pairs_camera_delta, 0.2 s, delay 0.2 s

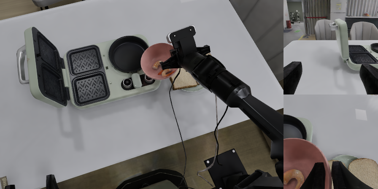R 115 -142 668, -19 -41 89, 93 -35 4, 8. L -286 233 518, -24 -89 38, 97 -21 11, 83. Camera 760, 0 -35 -94

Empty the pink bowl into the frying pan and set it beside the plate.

R: position x=+5 y=-7 z=-17 rotation rx=+2.2 ry=+1.0 rz=-0.3 grip=-8
